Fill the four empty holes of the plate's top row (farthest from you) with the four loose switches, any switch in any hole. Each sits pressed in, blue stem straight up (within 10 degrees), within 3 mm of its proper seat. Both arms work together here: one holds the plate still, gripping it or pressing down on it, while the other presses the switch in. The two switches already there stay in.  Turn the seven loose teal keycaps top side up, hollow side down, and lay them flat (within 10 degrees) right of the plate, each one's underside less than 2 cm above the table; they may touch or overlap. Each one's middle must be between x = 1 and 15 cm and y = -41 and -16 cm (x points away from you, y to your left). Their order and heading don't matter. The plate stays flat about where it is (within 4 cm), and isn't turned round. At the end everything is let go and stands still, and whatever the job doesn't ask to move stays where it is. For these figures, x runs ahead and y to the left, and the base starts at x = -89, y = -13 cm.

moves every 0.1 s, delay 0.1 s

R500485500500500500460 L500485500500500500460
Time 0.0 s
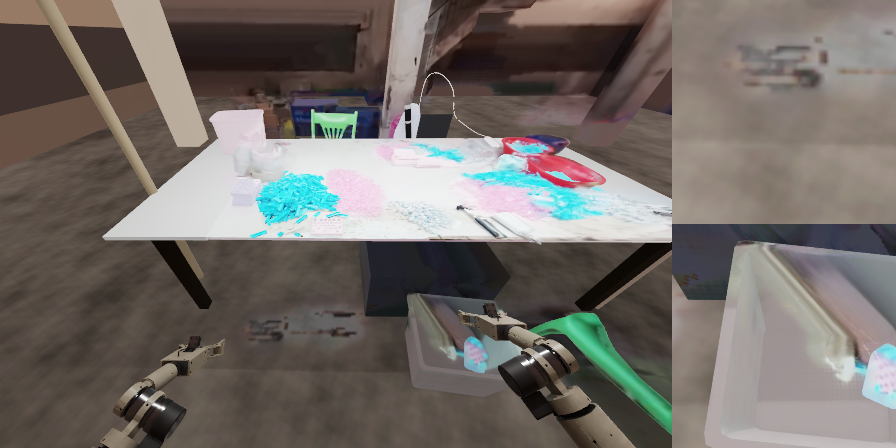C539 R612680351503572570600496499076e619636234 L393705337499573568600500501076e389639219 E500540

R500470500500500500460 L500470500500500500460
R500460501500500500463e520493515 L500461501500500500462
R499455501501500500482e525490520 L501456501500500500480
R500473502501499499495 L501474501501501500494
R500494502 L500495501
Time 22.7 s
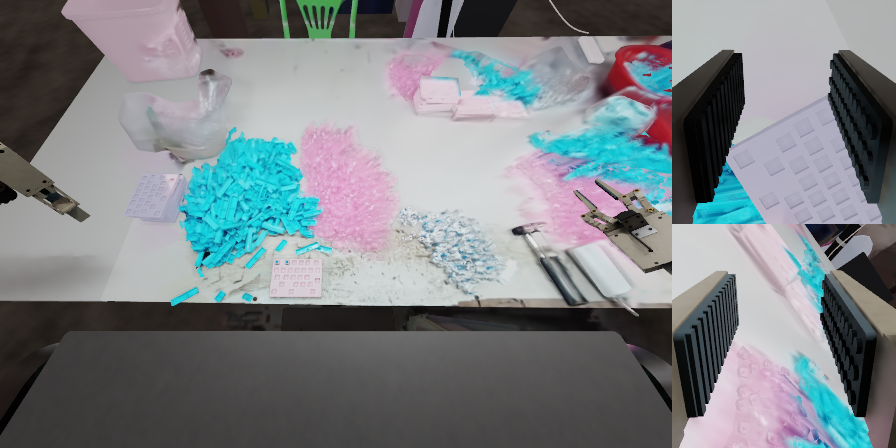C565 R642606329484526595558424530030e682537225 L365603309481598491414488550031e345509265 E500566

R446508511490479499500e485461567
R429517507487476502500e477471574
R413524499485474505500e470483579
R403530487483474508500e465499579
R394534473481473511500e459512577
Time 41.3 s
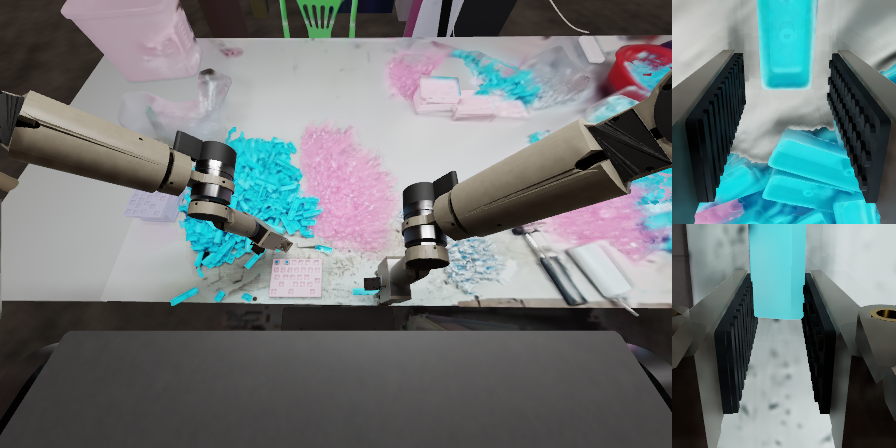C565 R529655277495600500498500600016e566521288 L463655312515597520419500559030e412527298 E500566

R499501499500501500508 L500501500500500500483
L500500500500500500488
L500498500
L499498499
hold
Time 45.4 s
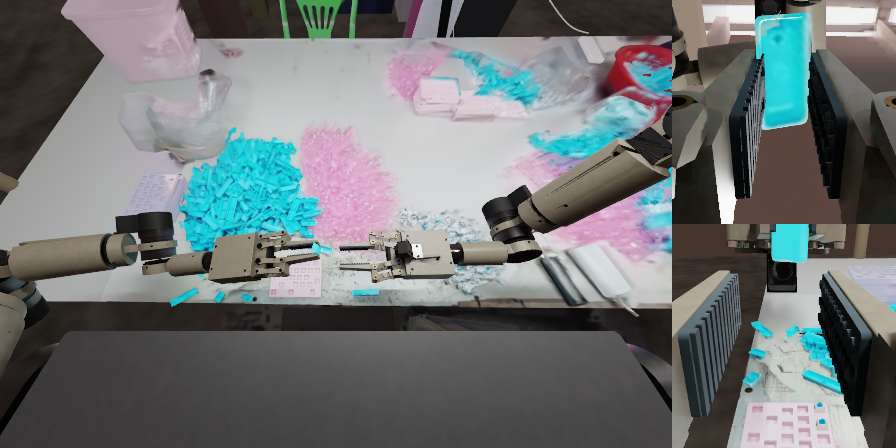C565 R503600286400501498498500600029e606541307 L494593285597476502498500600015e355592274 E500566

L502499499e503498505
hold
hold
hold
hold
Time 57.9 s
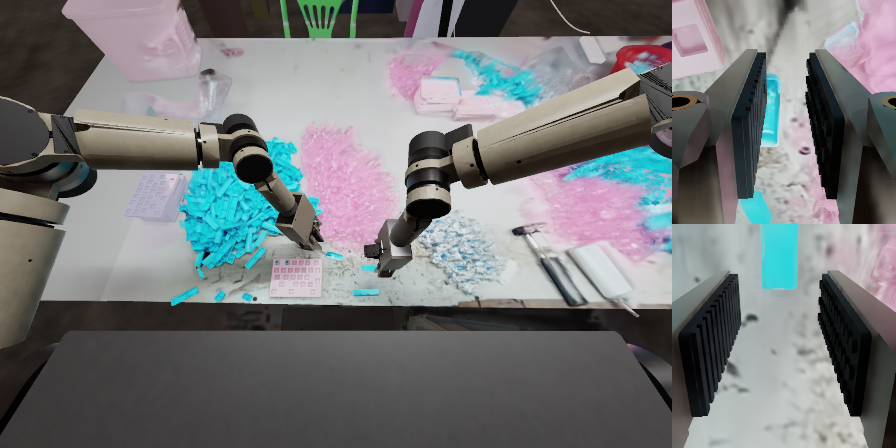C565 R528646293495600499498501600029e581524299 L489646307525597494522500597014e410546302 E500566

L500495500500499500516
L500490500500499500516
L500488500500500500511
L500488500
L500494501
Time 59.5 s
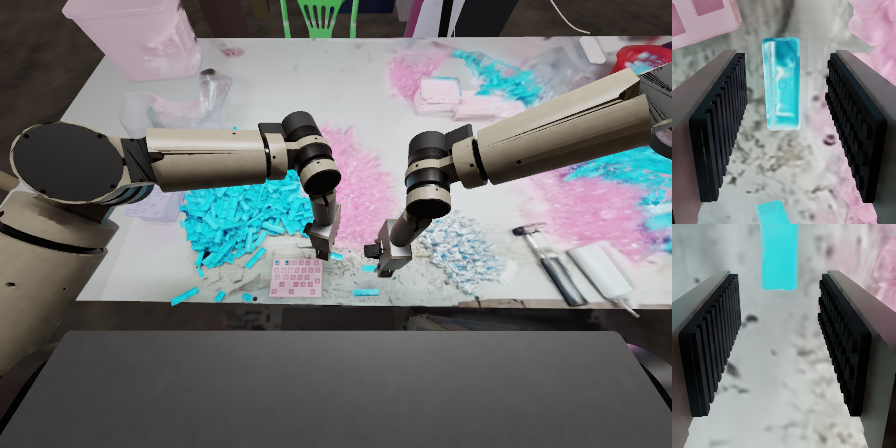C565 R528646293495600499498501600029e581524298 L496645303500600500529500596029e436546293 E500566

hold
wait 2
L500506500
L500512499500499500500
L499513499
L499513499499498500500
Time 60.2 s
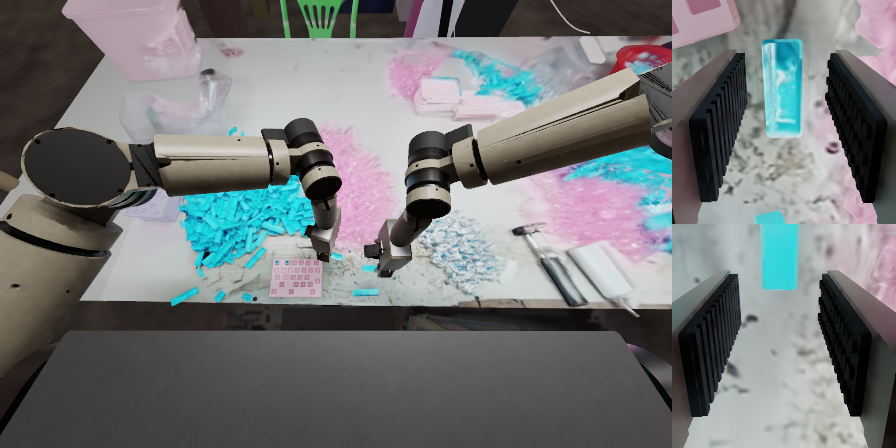C565 R528646293495600499498501600029e581524298 L496648303500600500528500596029e436548293 E500566

L499513499
L500513499500498500500
L500507499
L500504500
L500504500
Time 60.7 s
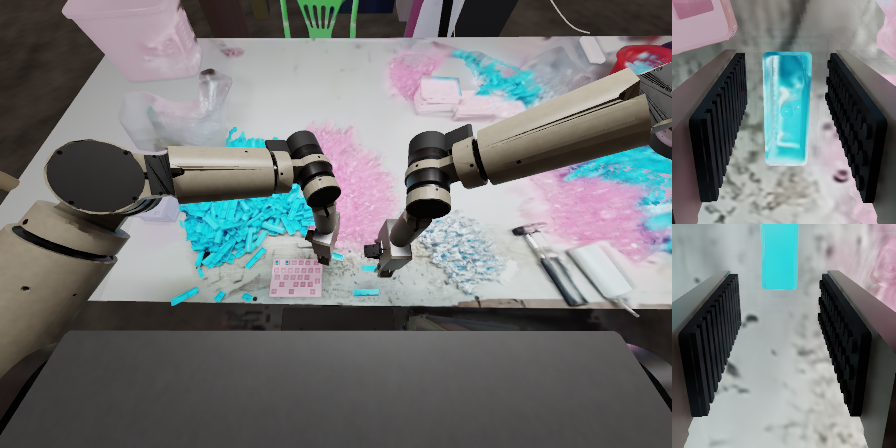C565 R528646293495600499498501600029e581524298 L496654303500600500525500597029e437552293 E500566

L500504499
L500504500
L500505500e498509501
L500505500e497509501
L500503499500500500485
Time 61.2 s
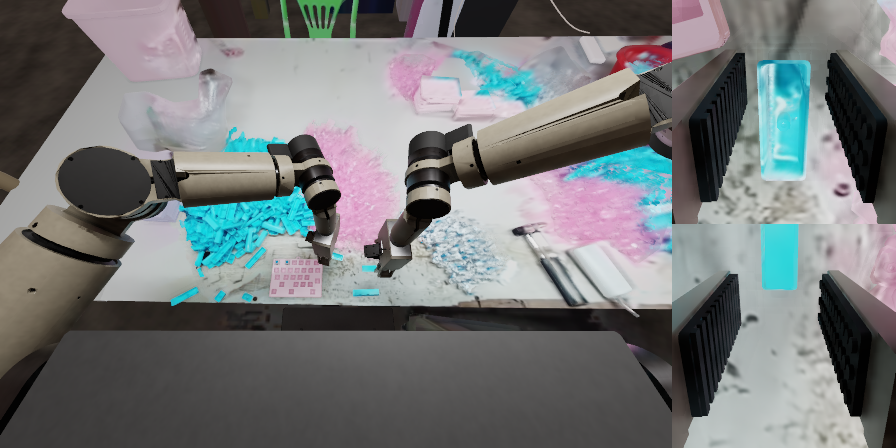C565 R528646293495600499498501600029e581524298 L496656302500600500525500597029e437554293 E500566

L500500500500500500485
L500500500500500500489
L500499500
L500498500
hold
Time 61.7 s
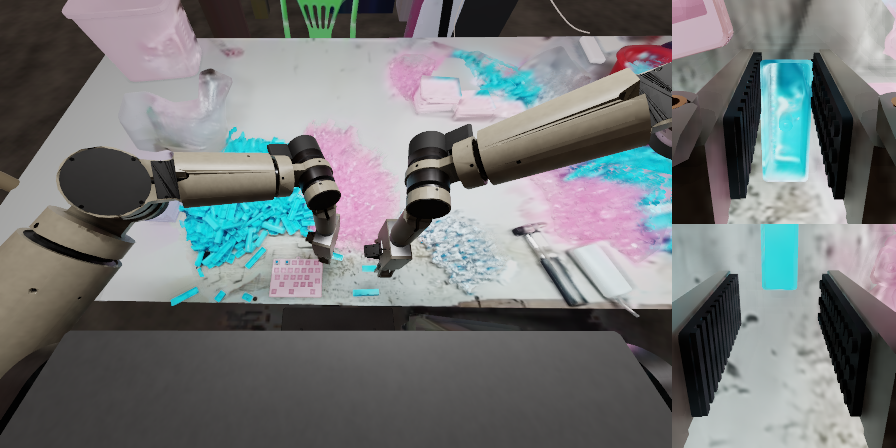C565 R528646293495600499498501600029e581524298 L496655303500600500526500597017e436553293 E500566

L500493500500500500507
L500485500
L500479500
L500475500
L500485501
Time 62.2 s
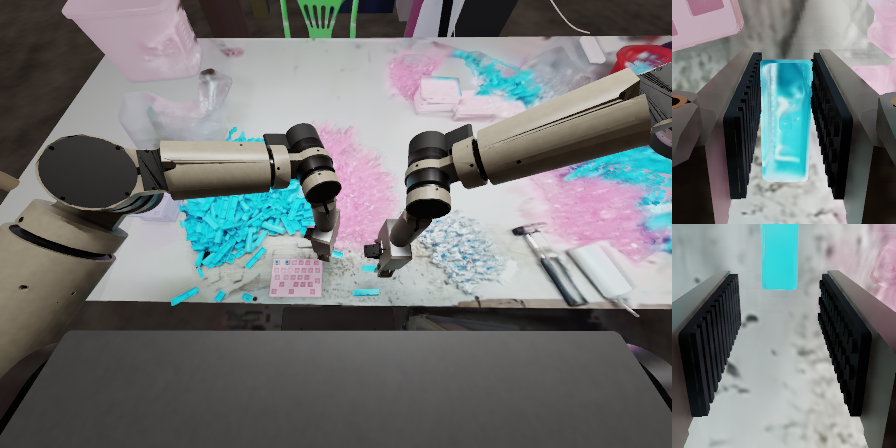C565 R528646293495600499498501600029e581524298 L496648302500600500526500597017e435550294 E500566

L500497501
hold
hold
R498492500502500508500 L500493499499499492500
R496484500504500516500 L501486498497498483500
R497482500503501517500 L500483498497497482500
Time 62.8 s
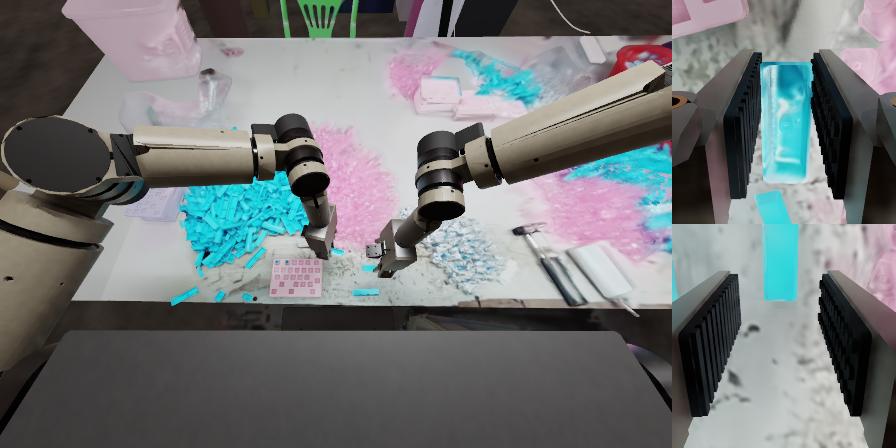C565 R527642293482598502498497600029e586520298 L496643302513599498524499597017e425547297 E500566

R495482499502501517500 L499484496498497482500
R493482498502501517500 L499484495498497482500
R492482498502501517500 L498484494497497483500
R491481497501501517500 L498484493497497482500
R491482497501501516500 L499484492497497482500
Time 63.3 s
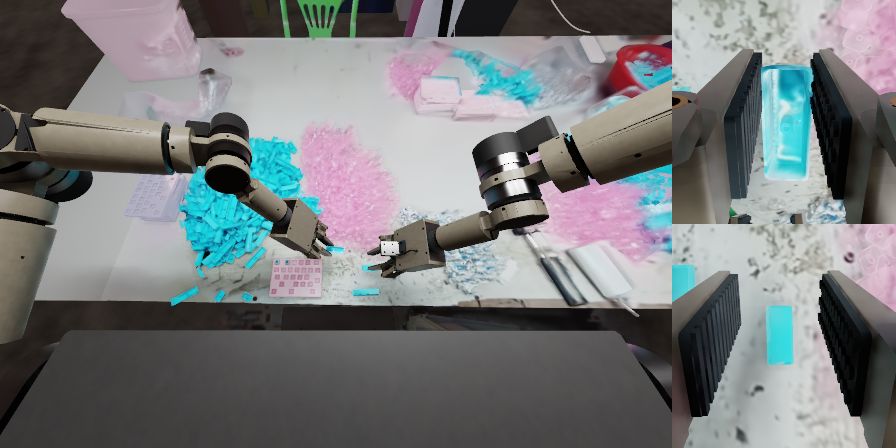C565 R522633291452588505501494600029e596511296 L496635299543590496519495598017e400548303 E500566

R491482498501500516500 L498484492497497482500
R492483498500500516500e503501500 L498484492498497482500
R491483497500500516500 L498485492498498482500
R490482497500500517500 L498484492497497482500
R490483497499500517500 L498485492497497483500
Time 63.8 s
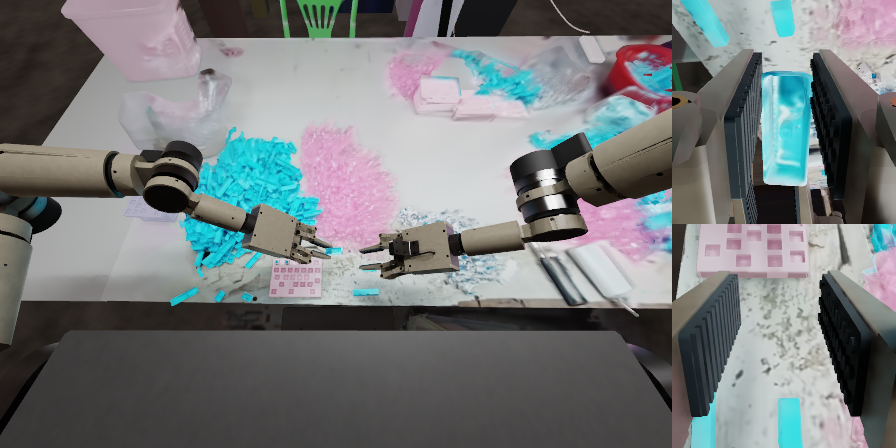C565 R516622290426567506503495600029e596509294 L496626295572569495512494599017e375562298 E500566

R490484496499499517500 L498485492497498482500
R490483496499499517500 L498484492497497482500
R490483496499499517500 L498485492497497482500
R489482496499498517500 L498485491497497482500
R489483496498498517500 L498486491497497482500
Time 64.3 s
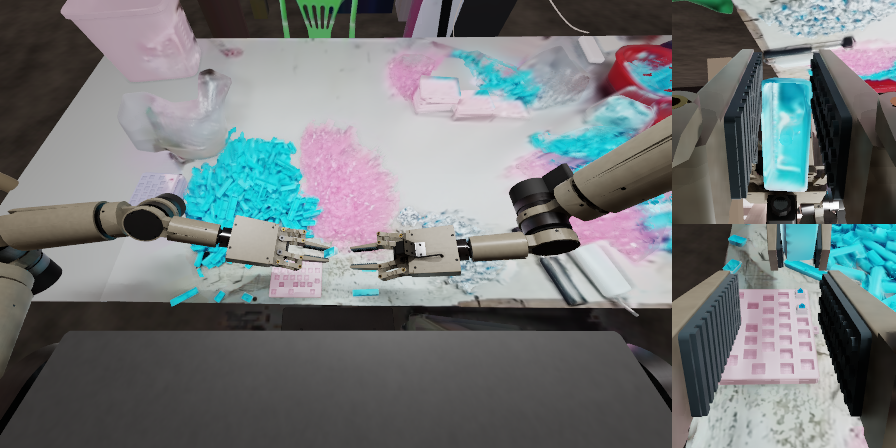C565 R509612287408538503502497600029e605524302 L496616290592539497505495600017e360585282 E500566

R489482497498498517500 L498485491497497482500
R489482497499498517500 L498486491496497482500
R489482496500498517500e505537507 L499485491497498482500
R489483496500498517500 L499485492497497482500
R494491499499500510500 L499492496498498490500
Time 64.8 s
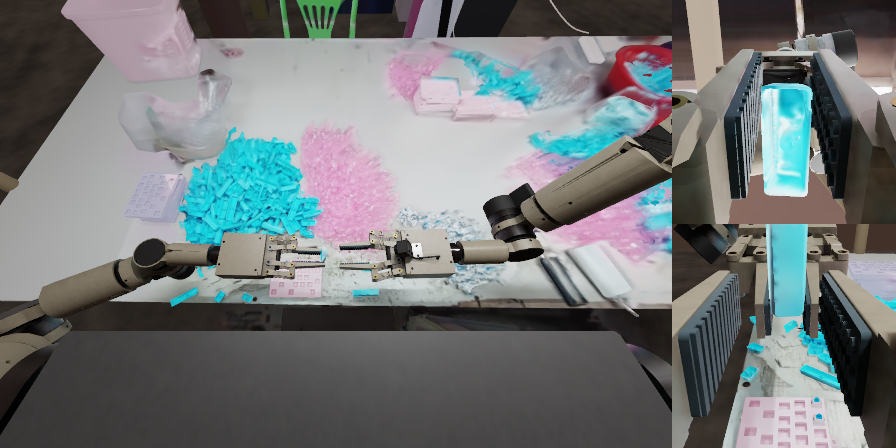C565 R503601285400505498498499600029e608541307 L495607286600505501500499600017e360610255 E500566

hold
hold
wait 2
R491500500e493500500
R472500500e481503500
R468499499e479504500
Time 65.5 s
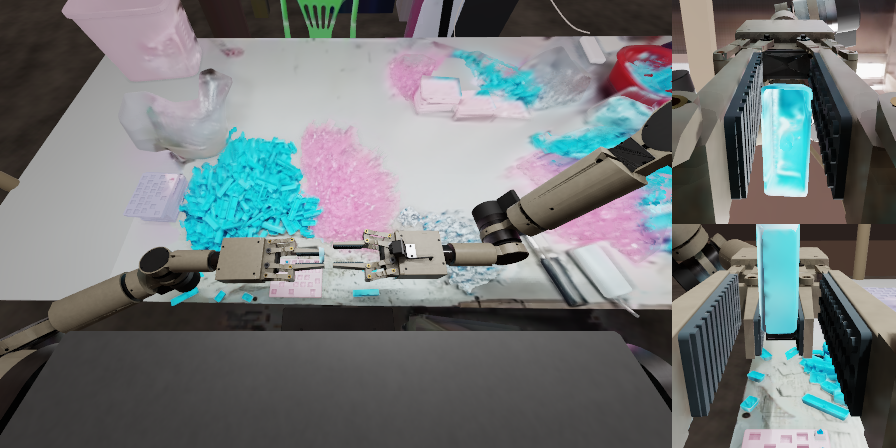C565 R497600285400500499499500600029e606546307 L495606285600500502498500600017e362614248 E500566

R485499499e490501500
R498500499
hold
hold
hold
R500500500500500500482
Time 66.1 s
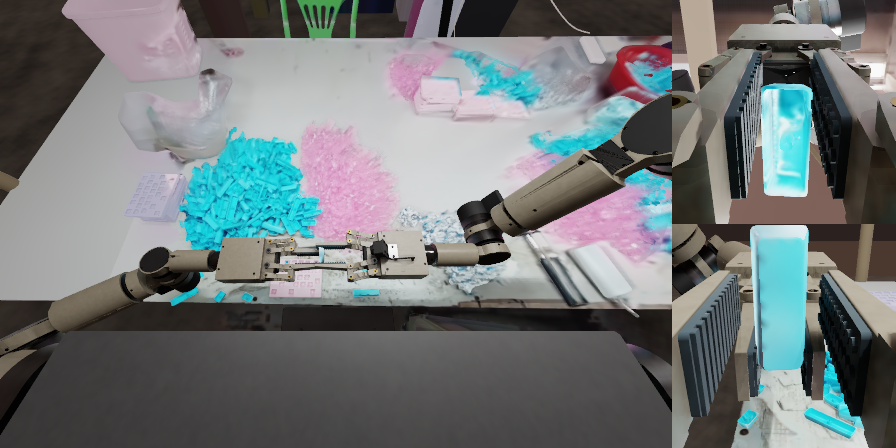C565 R493599285400500498498500600029e601547307 L495606285600500502498500600017e362614248 E500566

R500500500500500500482
R500500500500500500488
R500500500500500500495
R500500500500500500495
R500500500500500500495
R500500500500500500505
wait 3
L500500500499500500514
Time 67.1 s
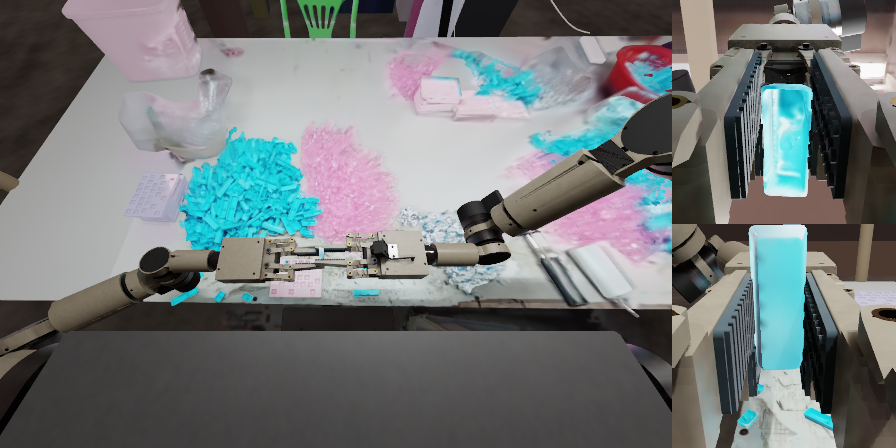C565 R493599285400500499499500600017e601547307 L495606285600499502498500600017e362614248 E500566

L500500500499500500514
L501500499500500500510
L500500499
L500500500
hold
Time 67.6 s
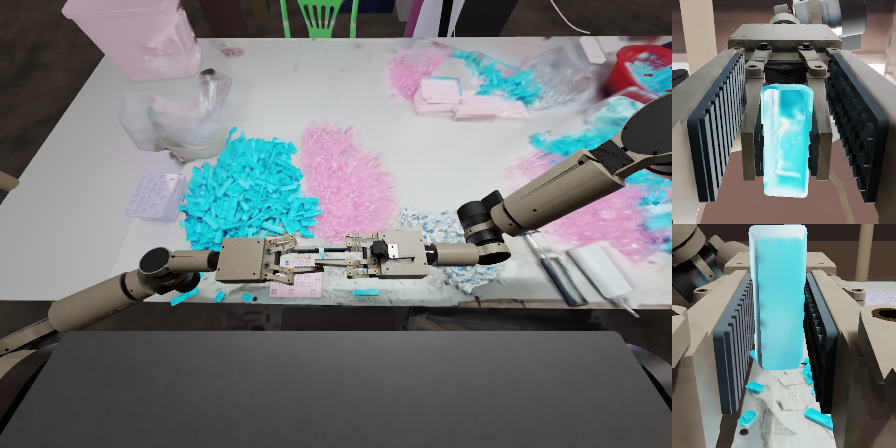C565 R493599285400500499499500600017e603546307 L495606285600499502498501600030e361614248 E500566

hold
R507495500 L494495500
R513490500 L487490500
R518487501 L481487500
R523485501 L477485500
R514491501 L487492501
R503498501 L497499501
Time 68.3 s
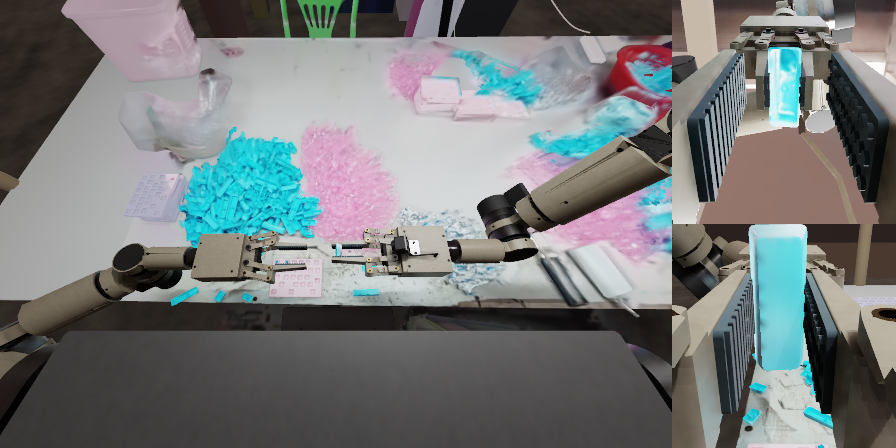C565 R501594285400500498498500600017e608541307 L487600285600499502498501600030e355611247 E500566

hold
hold
R499503500500499498500e499497500
R496511499500499494500e496495499
R493521497500499490500e492493499
R493531495500498486500e488490498
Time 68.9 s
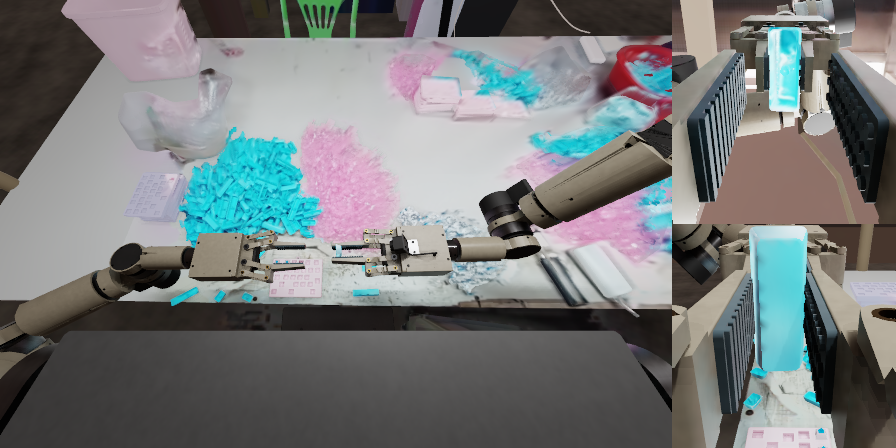C565 R500597285400507497497500600017e607538306 L486600285600499502498501600030e355610247 E500566

R495538495500497483500e486487497
R498542496501497480500e485485496
R503546497501498477500e483483495
R510547498501499475500e482482493
R516545499501500475500e482482492
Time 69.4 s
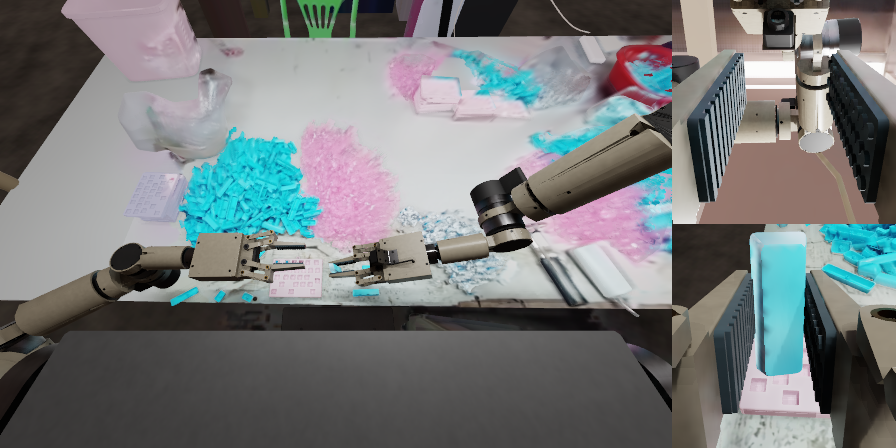C565 R501624283413549494494501600014e598530304 L486600285600499502498501600030e355610247 E500566

R522542501501501475500e481483492
R527537502501501476500e482483491
R528530503501501478500e484485491
R528523504502501481500e486487492
R524516503502502485500e489490493
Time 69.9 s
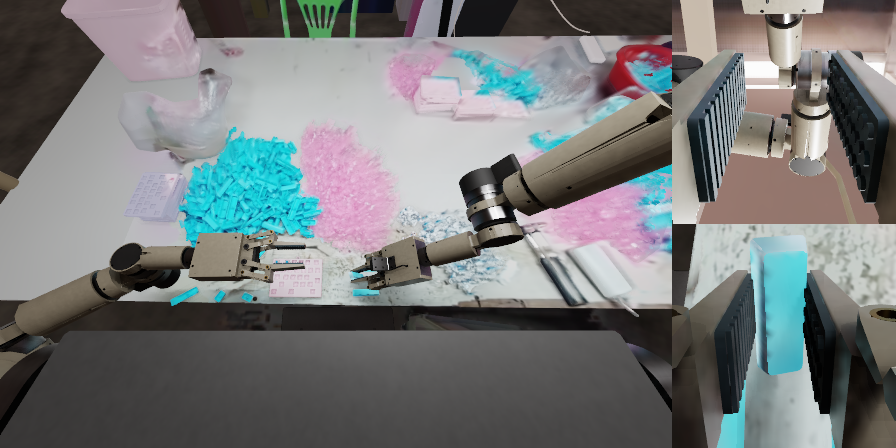C565 R514642284440580496496502600016e590522300 L486600285600499502498501600030e355610247 E500566

R519511502501502488500e491493494
R511505501501500493500e495495496
R503501501e498498499
hold
hold
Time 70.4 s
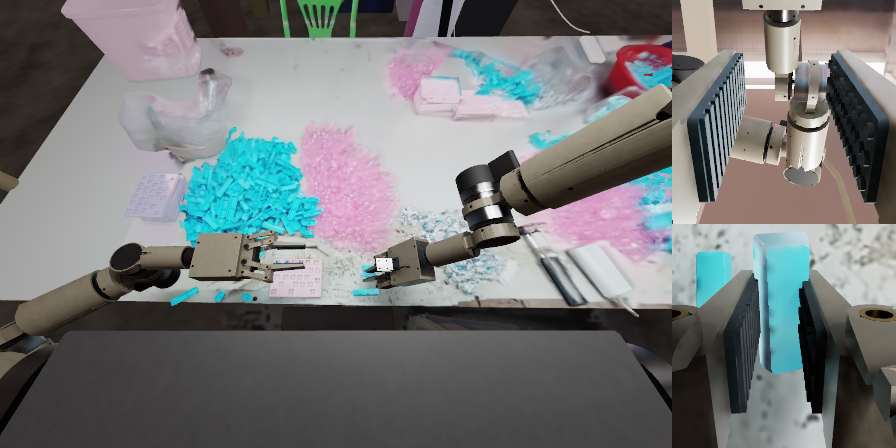C565 R521646285452588499498500600013e586519297 L486600285600499502498501600030e355610247 E500566

hold
hold
hold
hold
hold
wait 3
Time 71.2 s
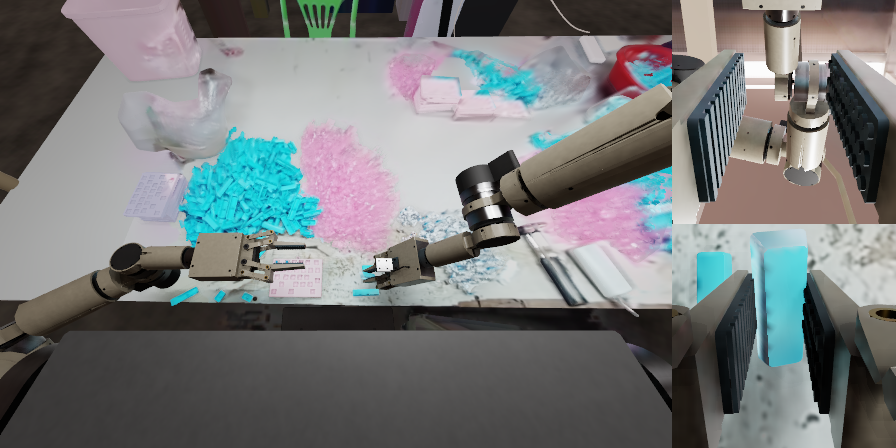C565 R521646285452588499498500600016e586519297 L486600285600499502498501600030e355610247 E500566

hold
R501503500500500494500
R503506500500500488500
R500505499500500487500
R501506499500500486500
R501506499500500486500
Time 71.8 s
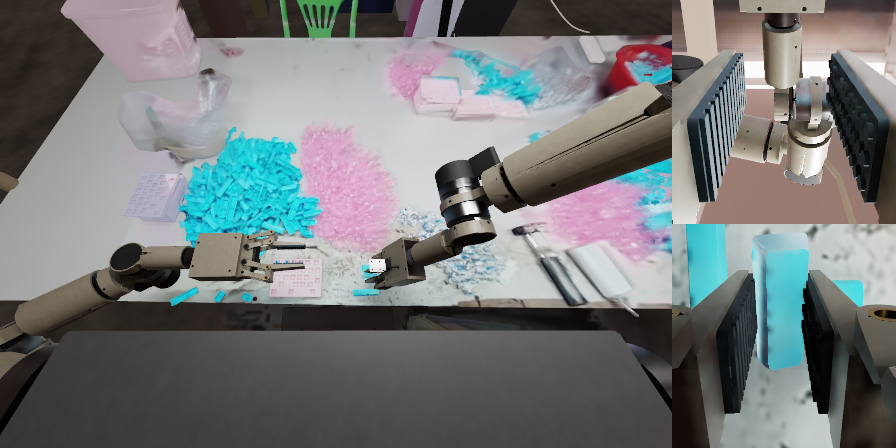C565 R523649285472596500498500600015e582522297 L486600285600499502498501600030e355610246 E500566

R501506499500500487500
R501506499500500487500
R501506499500500486500
R499505499500500492500
R498505499
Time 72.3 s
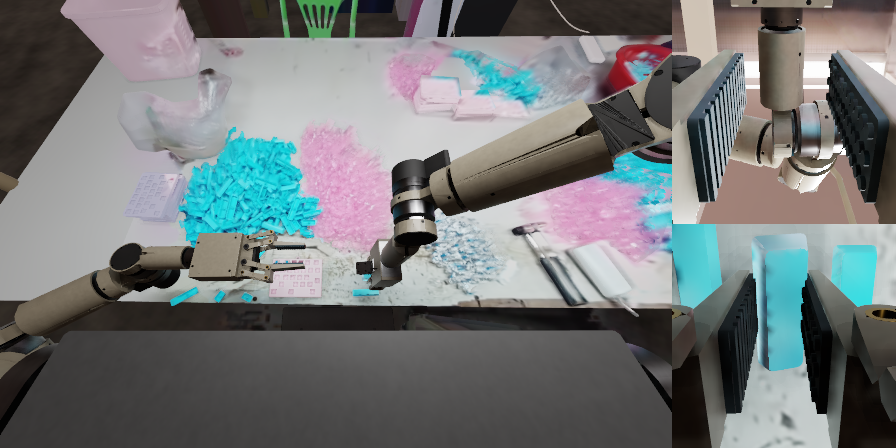C565 R524652285494600500498500600016e572526295 L486600285600499502498501600030e355610246 E500566

R500505500e503508504
R500504500e504508505
R500504499
R500504500
R500502500500500500514
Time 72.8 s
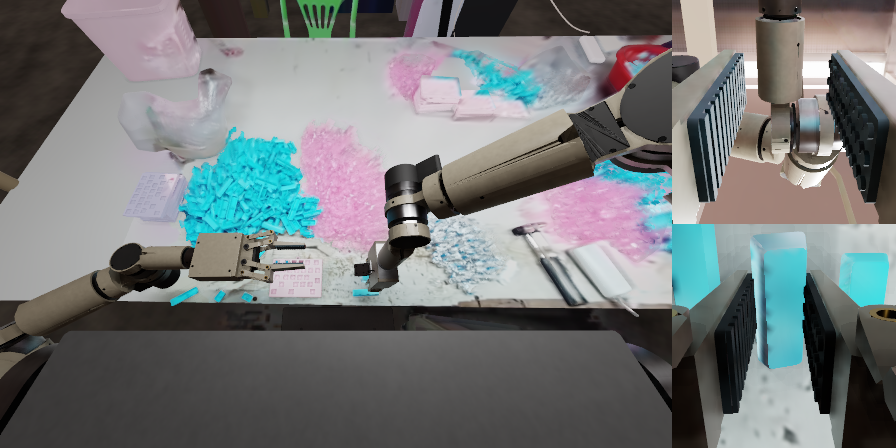C565 R523654285495600500498500600016e572529296 L486600285600499502498501600030e355610246 E500566

R500501500500500500508
hold
hold
hold
hold
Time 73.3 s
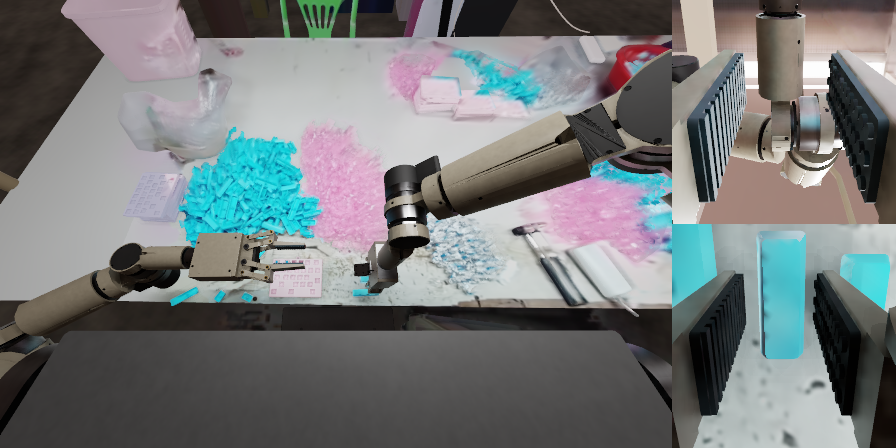C565 R523655285495600500498500600025e572529296 L486600285600499502498501600030e355610246 E500566

R500493500500500500505
R500485500500500500505
R500479501
R500477501
R500487500e508494502
R500497500e504501503
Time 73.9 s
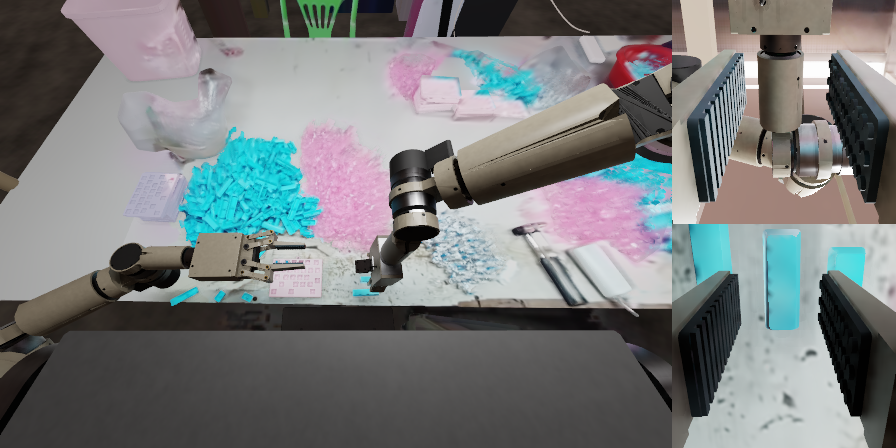C565 R524646285495600500498500600029e574524295 L486600285600499502498501600030e355610247 E500566

hold
hold
hold
L502500496503502501500e501500503
L507501486511507502500e505499512
L513504475520514503500e509497523
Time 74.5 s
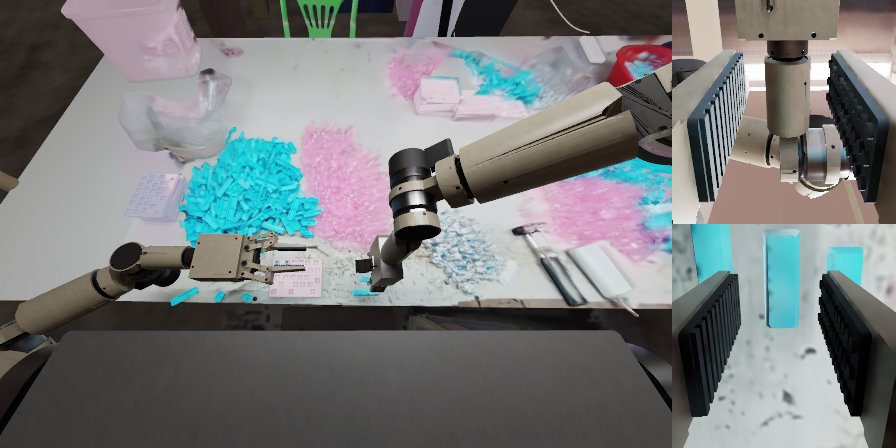C565 R523646285495600500498500600029e575524296 L488600282600501497503493600030e356609251 E500566

L514511465529520506500e513494534
L510522460537524508500e516489541
L503537462542529510500e519483547
L492551472545533514500e523477551
L478559490546534517500e525470551
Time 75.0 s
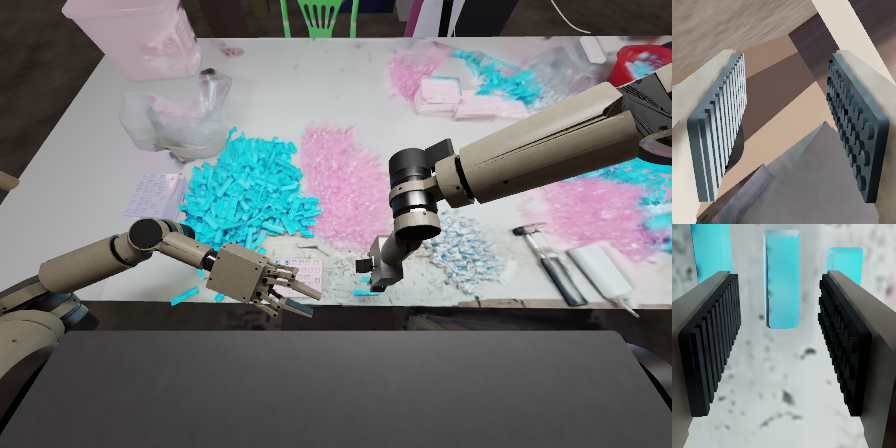C565 R523646285495600500498500600029e575524296 L491614263587531462549442565030e364603269 E500566

L464563512545535519500e525463548
L453559534543534522500e525459544
L445548554540531525500e524455538
L443530565535527525500e522456531
L446513569530522524500e520459524
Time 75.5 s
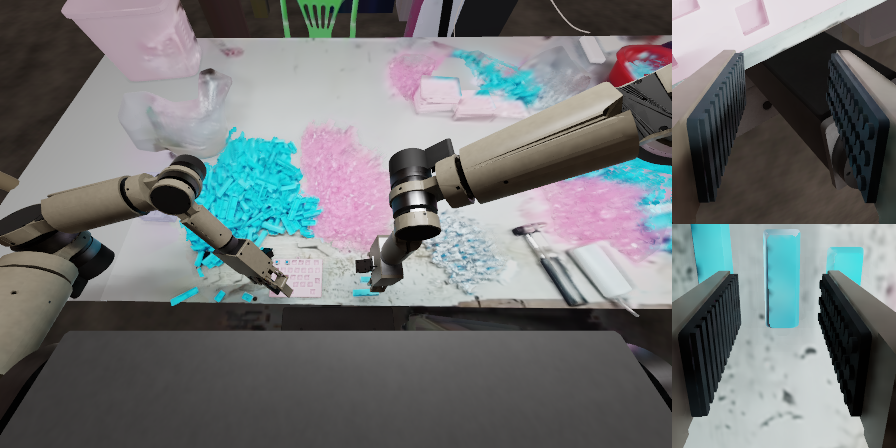C565 R523646285495600500498500600029e575524296 L466645278533590471586458471030e376584292 E500566

L454500563524516521500e516464517
L465493549517511516500e512473511
L480493529510507510500e507484506
L494497510504502503500e503494502
hold
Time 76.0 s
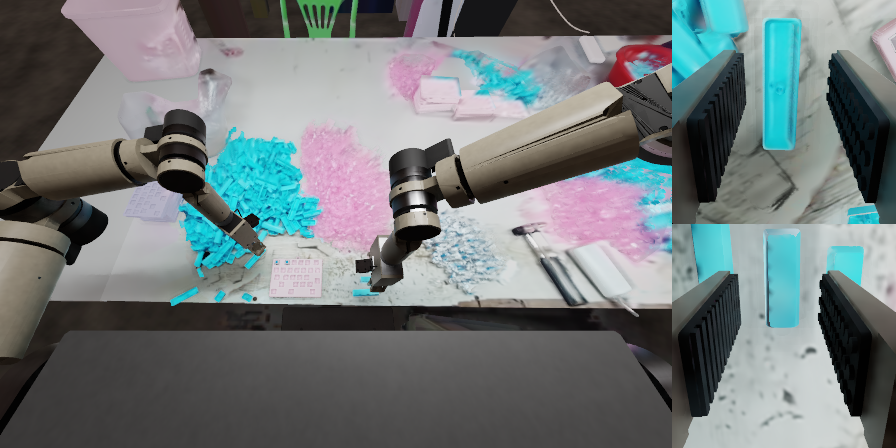C565 R523646285495600500498500600029e575524296 L447645304500600500582500443030e383569299 E500566

hold
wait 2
L498504497
L496508494500501500500
L495510493
L495510493
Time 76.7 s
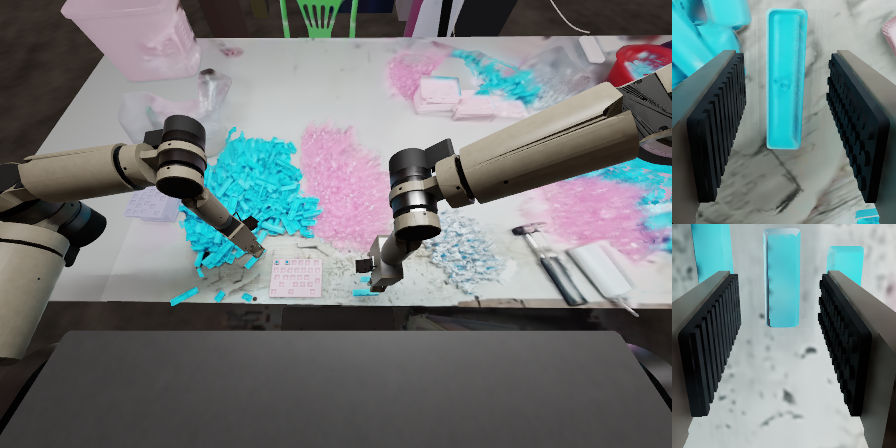C565 R523646285495600500498500600029e575524296 L445647302500600500582500442030e382570299 E500566

L495509492499501500500
L495509492
L495510493
L495510493
L497506496
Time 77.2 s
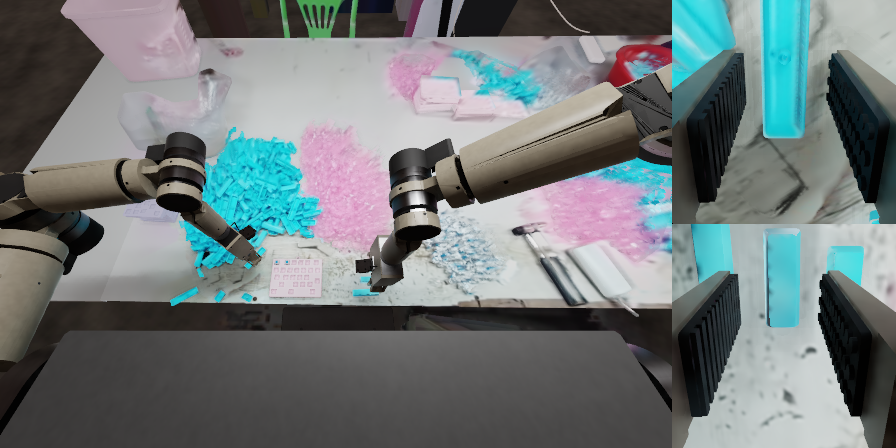C565 R523646285495600500498500600029e575524296 L443652298500600500581500441030e380573297 E500566

L499503499
L499504500
L500504500
L500504499
L500504499
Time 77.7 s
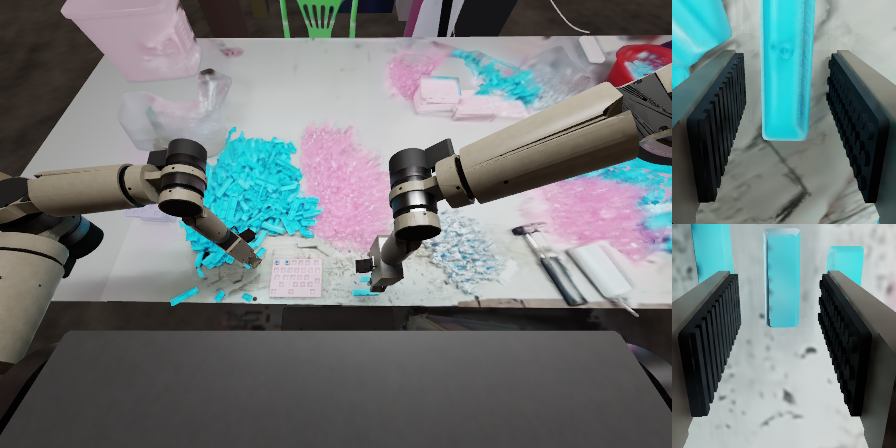C565 R523646285495600500498500600029e575524296 L442655298500600500581500442030e379575297 E500566

L500504500
L500503500500501500484
L500501500500501500484
L500500500500500500489
hold
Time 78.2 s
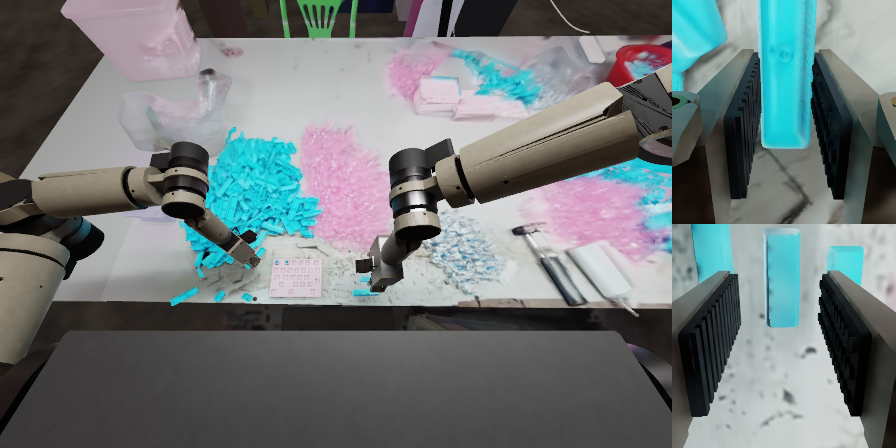C565 R523646285495600500498500600029e575524296 L442656298500600500581500441017e379575297 E500566

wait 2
L500493500
L500485500
L500478500
L500475500
L500486501
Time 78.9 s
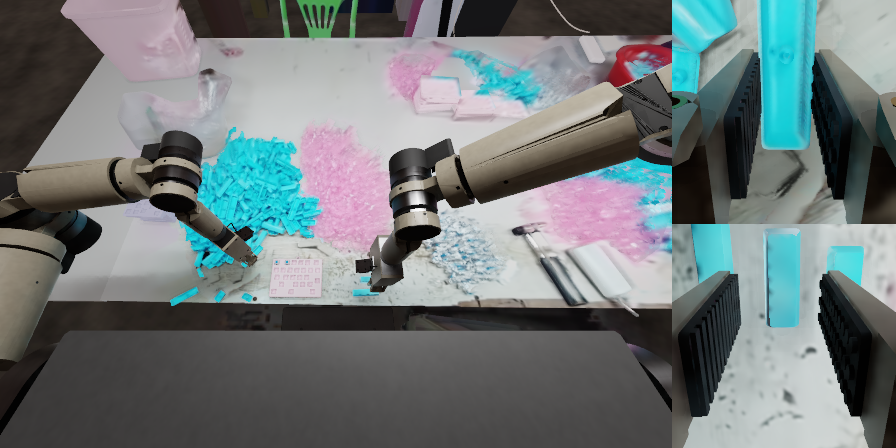C565 R523646285495600500498500600029e575524296 L442647297500600499581500441017e379572298 E500566

L500497501
hold
hold
R499495500500500505500 L502494499495495498500
R498490500501500510500 L504488498490490495500
R498489501501501511500 L506487498488488494500
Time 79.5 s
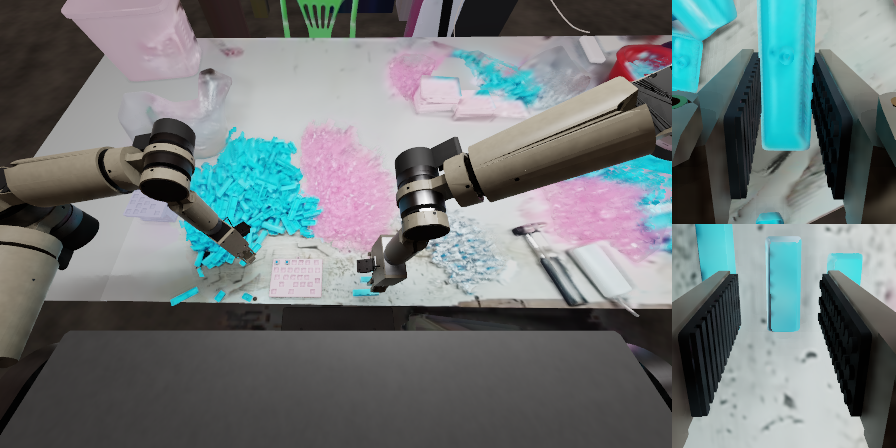C565 R523644284489599500498500600029e578523296 L443645297503600494584494446017e378571298 E500566

R498489501500501510500 L508488498488488494500
R497489501500500510500 L510488498489489494500
R496489501501500511500 L511488497489489494500
R496488501501501511500 L513487496488488494500
R496489501500501510500 L514487496488488494500
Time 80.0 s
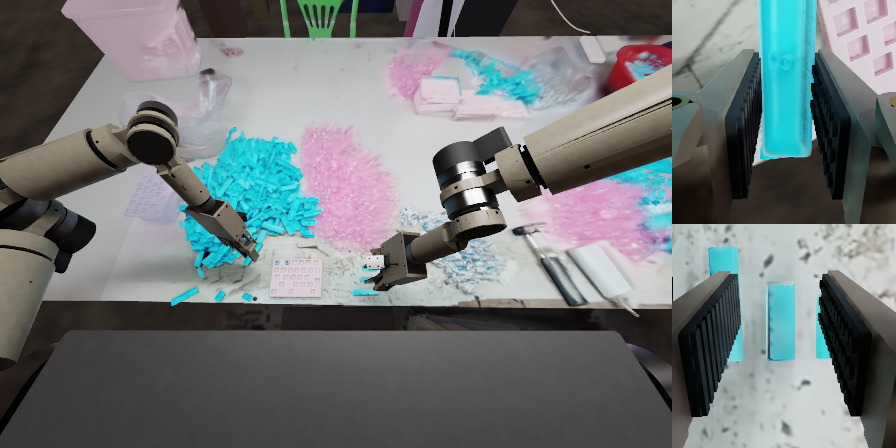C565 R520638285468595501499498600029e588516297 L448638296518595474592474470017e374572296 E500566

R495489501500500510500 L514487496489488494500
R496489501500500510500 L514488496489488495500
R496489501500501510500 L514488496488488494500
R496489501500501510500 L514487496488488494500
R496489501500500510500 L514487496488488494500
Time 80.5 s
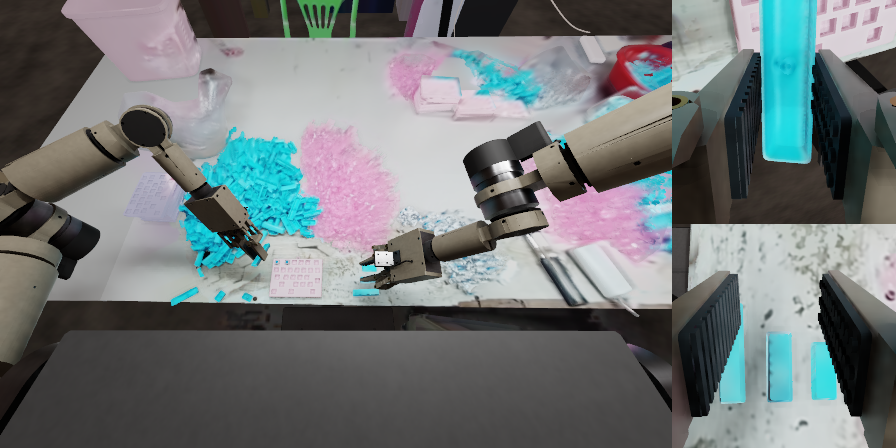C565 R517631285447585501500498600029e593510294 L457629293538583459591459502017e373577294 E500566

R495489500500500511500 L515487497488488494500
R496490500500500510500e488491489 L514488497488488494500
R498491502501500509500 L514487496488489494500
R496490501500500510500 L514487496488489494500
R496490500500500510500 L514487496488488494500
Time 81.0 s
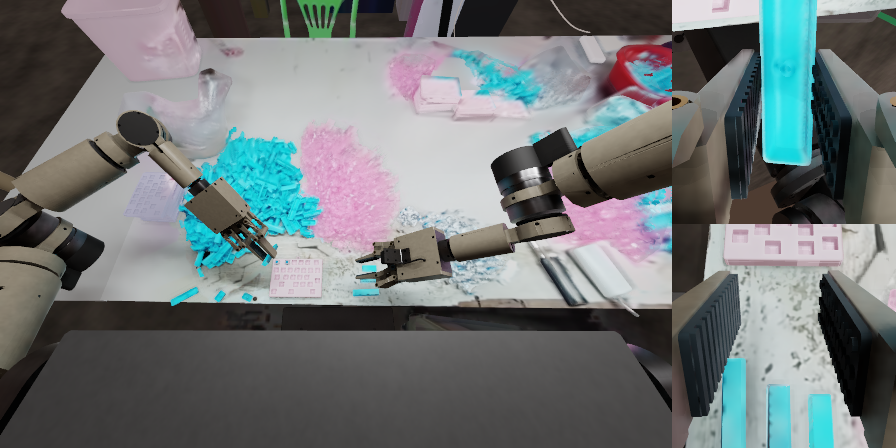C565 R514625285432574501500498600029e591507291 L464623291556568453583452530017e370582291 E500566

R495489500500500511500 L514487496488488494500
R495490500500500510500 L514488496489488495500
R495490500499500510500 L513488496489488495500
R495489500499500511500 L513487496488488494500
R495489501500500511500 L514487496488488494500
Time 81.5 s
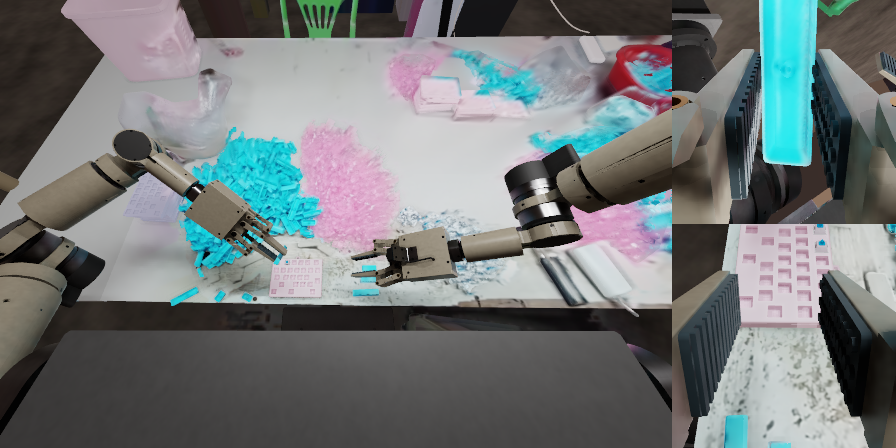C565 R511618285418558500500499600029e596513296 L472615289574550455567454558017e366590285 E500566

R496489501499500510500 L514487496488488494500
R495489500499500510500 L513487496488489494500
R495489500500500511500 L513488496488489494500
R495489500500500511500 L514487496488488494500
R495490500499500510500 L514487497488488494500
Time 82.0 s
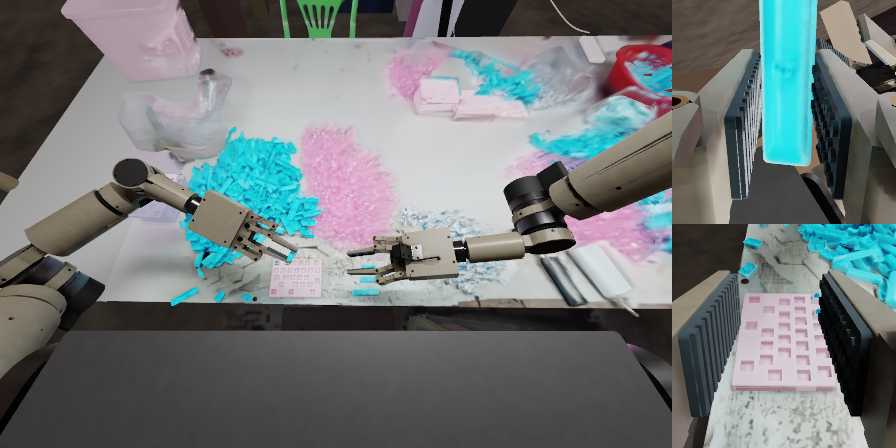C565 R508612285408539500499499600029e603522301 L480608288588531464546463581017e363598275 E500566

R495490501499500510500 L513488496488488494500
R495489501500500511500 L513487496488488494500
R495489500500499511500 L513488496488489494500
R495489500499499511500 L514488496488489494500
R495489500499500511500 L513487496488488494500
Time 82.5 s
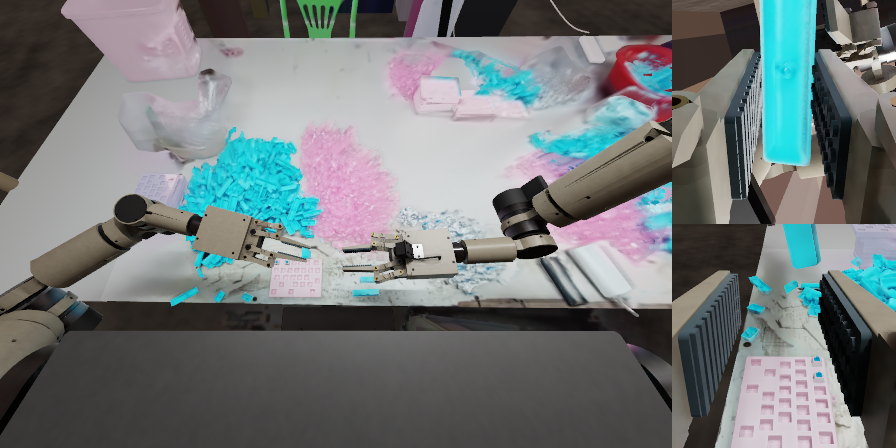C565 R505605285402519499499499600029e606534305 L488600286597513481521480596017e361606264 E500566

R495489500500500510500 L513487496488488494500
R495489500500500510500 L513487496488489494500
R495489500499500511500 L513488495488489494500
R497494500500499506500 L508493497493494497500
L502499497
